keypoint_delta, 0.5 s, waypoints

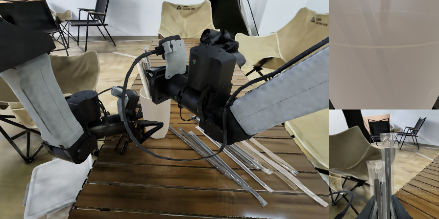R -40 183 412, -62 -3 78, 78 0 62, 16. L -41 318 396, 91 10 39, 40 -2 -92, 77. Camera 387, -1 59 81, 100 2 0

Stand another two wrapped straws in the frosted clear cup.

R501509500491503493509502506 L500499500498499505502498496
